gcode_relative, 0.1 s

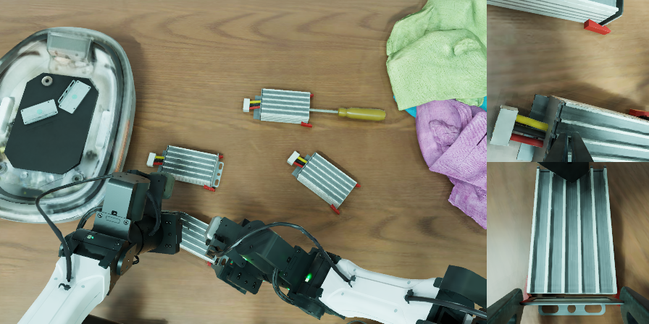R 168 53 32, 30 61 -74, 90 -44 0, 64. L 212 142 46, 34 -39 -86, -14 -92 37, 3. Camera 30 27 906, 33 -1 -94, 0 -100 1

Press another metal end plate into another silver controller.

T1 G91 G1 X0.8 Y0.4 Z-0.5 A0.1 B-0.2 C0.0 S50.4
